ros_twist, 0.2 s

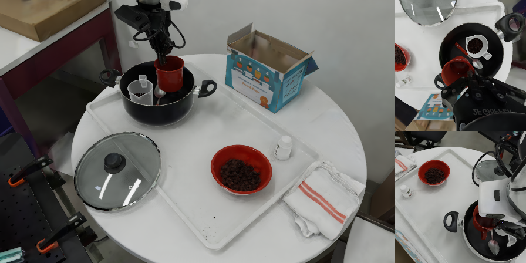R 633 183 177, -2 -6 -100, 0 100 -6, 4. Camera 197 -524 711, 44 54 -72, 78 -62 2

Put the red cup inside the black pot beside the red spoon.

twist: {linear: {x: 0.005, y: 0.002, z: -0.121}, angular: {x: 0.00, y: 0.00, z: 0.00}}
gripper: {position: 0.000}
